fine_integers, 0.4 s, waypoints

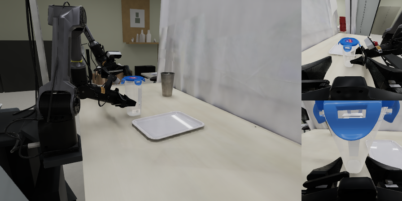R 261 -57 74, 90 19 -38, 20 -98 -1, 65. L 253 59 171, 25 -92 -29, -97 -26 -1, 99. Camera 48 -833 323, 36 88 -29, 93 -38 0
26140,-5679,7396,-25028,-2397,-16718,6499,25340,5948,17077,16343,-12703,12247,9852

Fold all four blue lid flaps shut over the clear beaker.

26756,-4860,7944,-23994,-4734,-16078,5484,26831,3366,17437,16948,-11783,13097,9938
